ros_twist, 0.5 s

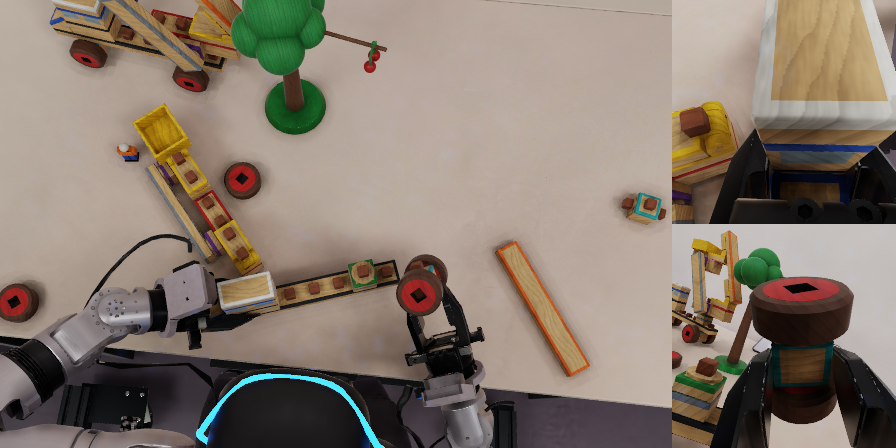R 216 -126 137, 82 41 40, 26 -89 38, 31. L 198 92 77, 24 -83 -50, -95 -30 4, 31. Camera 75 -31 917, 27 2 -96, 9 -100 0

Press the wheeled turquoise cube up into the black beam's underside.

right_twist: {linear: {x: 0.001, y: 0.000, z: 0.000}, angular: {x: 0.00, y: 0.00, z: 0.00}}
right_gripper: {position: 0.000}
left_twist: {linear: {x: 0.036, y: -0.070, z: 0.089}, angular: {x: -0.26, y: 0.19, z: 0.22}}
left_gripper: {position: 0.000}
